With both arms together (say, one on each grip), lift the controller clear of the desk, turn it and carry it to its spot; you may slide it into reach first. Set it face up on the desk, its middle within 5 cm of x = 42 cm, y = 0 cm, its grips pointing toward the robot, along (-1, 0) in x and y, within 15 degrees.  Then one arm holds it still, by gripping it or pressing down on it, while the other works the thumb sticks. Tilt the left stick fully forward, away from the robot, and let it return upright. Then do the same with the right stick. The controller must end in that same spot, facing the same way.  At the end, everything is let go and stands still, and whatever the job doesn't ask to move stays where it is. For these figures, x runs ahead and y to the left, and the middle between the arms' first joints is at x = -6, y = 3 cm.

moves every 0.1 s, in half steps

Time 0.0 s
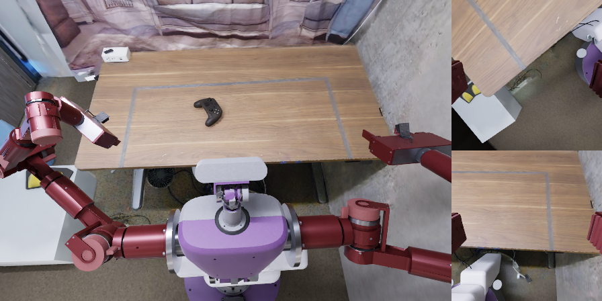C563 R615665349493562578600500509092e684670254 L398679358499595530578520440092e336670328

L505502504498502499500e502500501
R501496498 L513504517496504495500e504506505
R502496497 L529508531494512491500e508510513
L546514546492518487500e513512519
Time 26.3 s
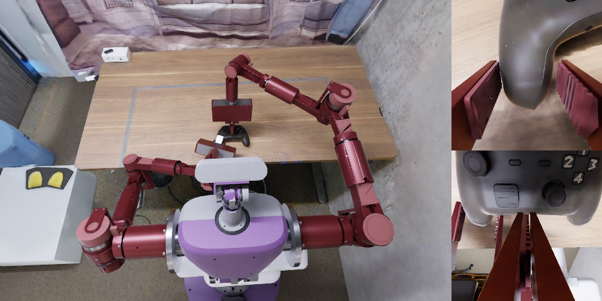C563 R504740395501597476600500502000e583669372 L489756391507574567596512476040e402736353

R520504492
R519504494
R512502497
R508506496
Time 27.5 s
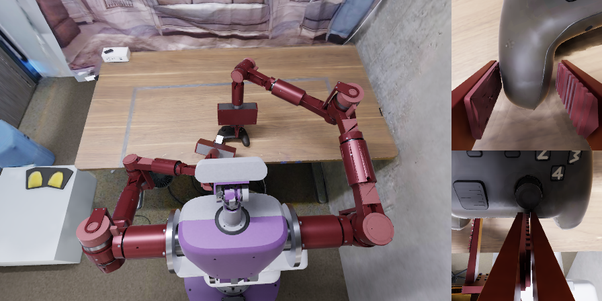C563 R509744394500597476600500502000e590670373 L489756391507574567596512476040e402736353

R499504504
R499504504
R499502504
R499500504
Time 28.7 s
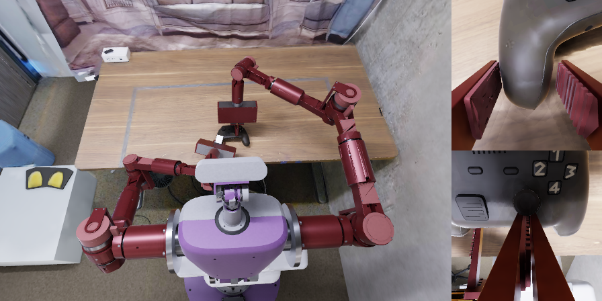C563 R509745396501597475600500502000e588671373 L489756391507574567597511477040e402736353

hold
hold
hold
hold
R501500491
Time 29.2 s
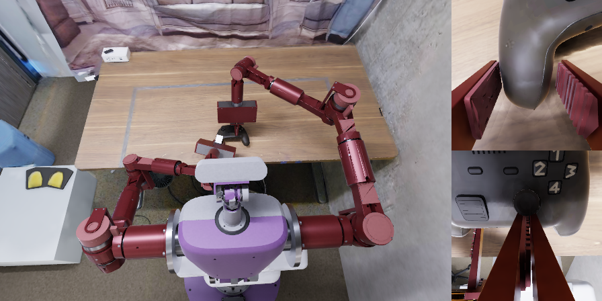C563 R509745396501597476600500502000e588671373 L489756391507574567597512477040e402736353

R503498482
R502496484
R501494486
R500482490
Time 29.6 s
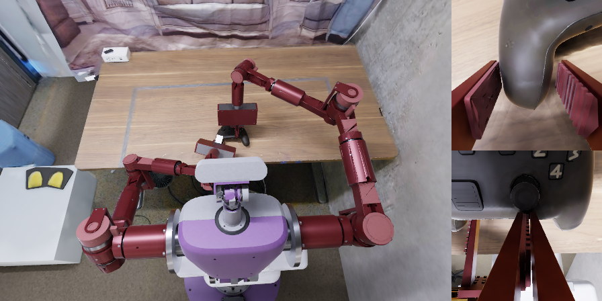C563 R509745393501597476600500502000e590670373 L489756391507574567596512476040e402736353

R501472496
R511456498500498500540
R523442499500498500540
R542434503500500500540
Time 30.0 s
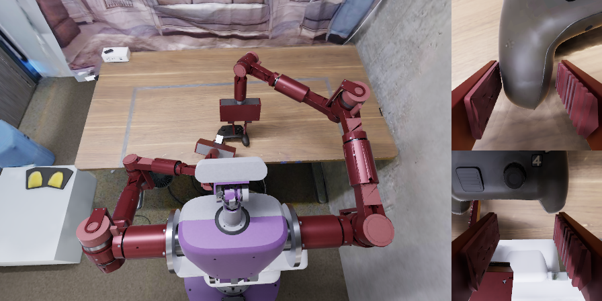C563 R513735393501597476600500503046e593666371 L489756391507574567596512476040e402736353

R556434504500500500520
R566438504500500500508
R571440504
R561450504
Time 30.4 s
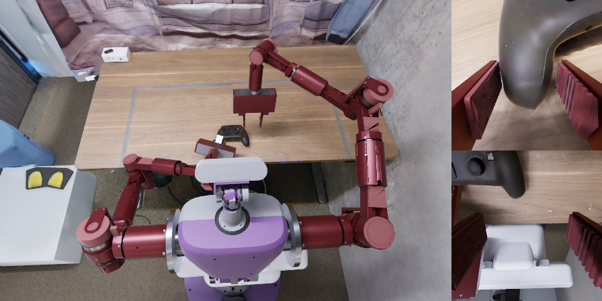C563 R526723394501597475600500502059e603659369 L489756391507574567596512476040e402736353

R550458502
R529476501e523480489
R509492501e506488495
hold
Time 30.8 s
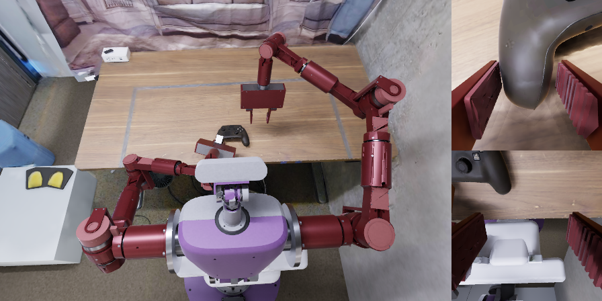C563 R531718395501597476600500502059e608656368 L489756391507574567596512476040e402736353

hold
hold
L502500501500500500521
L502500501500500500521
L500500500500500500515
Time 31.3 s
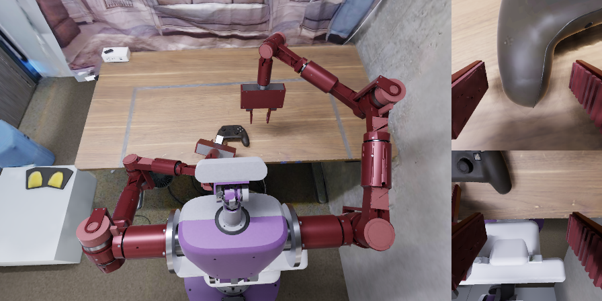C563 R531718395501597476600500502059e608656368 L489756391507574567596512476060e402736353

hold
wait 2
L501486496
L500474493
L498452489
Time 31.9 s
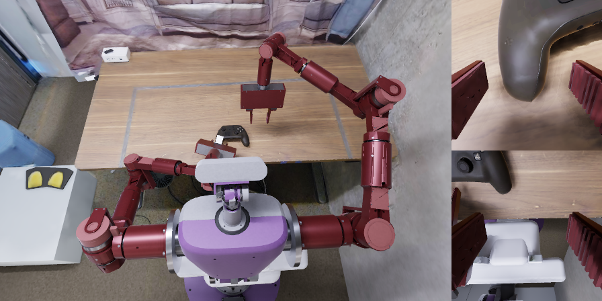C563 R531718395501597476600500502059e608656368 L489753389507575566596512476060e403736354

L498436486
L483422490e521480512
L466416493e509476514
L452422495
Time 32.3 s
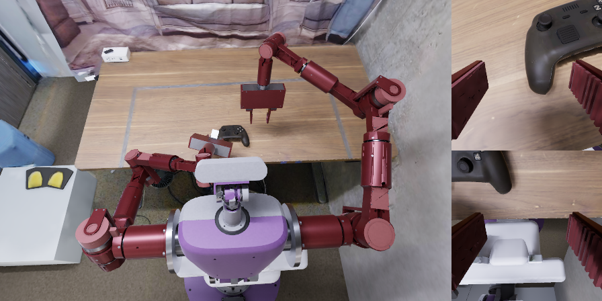C563 R531718395501597476600500502059e608656368 L484737387507575566596512476060e406731357

L444430496
L466460500
L489488502
hold
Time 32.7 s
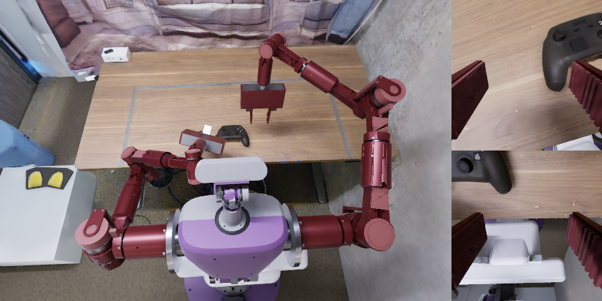C563 R531718395501597476600500502059e608656368 L478730386507574566596512476060e404728358

hold
hold
hold
hold
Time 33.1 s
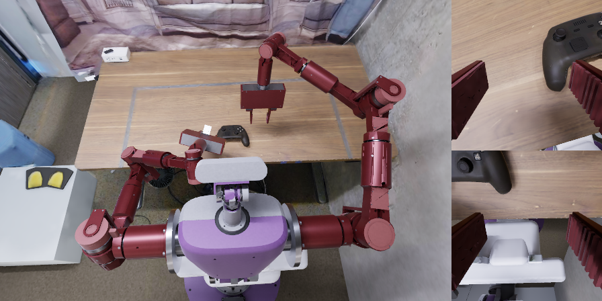C563 R531718395501597476600500502059e608656368 L478730386507574566596512476060e404728358

hold
hold
hold
hold
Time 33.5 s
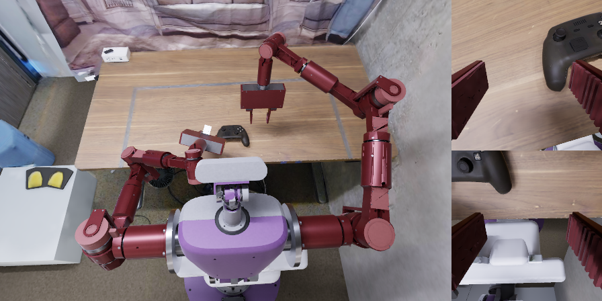C563 R531718395501597476600500502059e608656368 L478730386507574566596512476060e404728358

hold
hold
hold
hold
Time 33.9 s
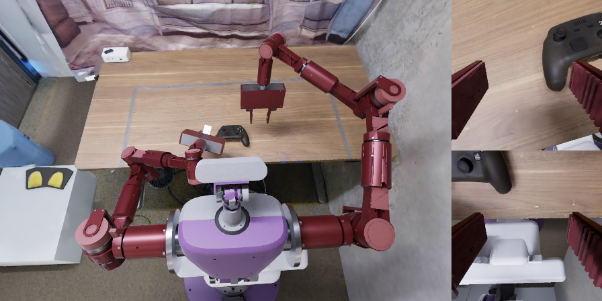C563 R531718395501597476600500502059e608656368 L478730386507574566596512476060e404728358

done
